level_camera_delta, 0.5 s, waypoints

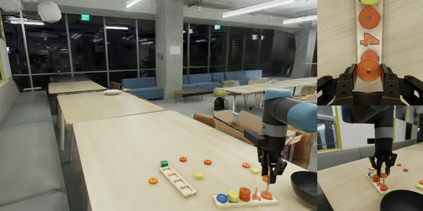R 379 410 650, 0 100 -1, -8 1 100, 34. Camera 509, 0 23 97, 100 1 0

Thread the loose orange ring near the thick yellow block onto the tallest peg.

R503505496500500500467
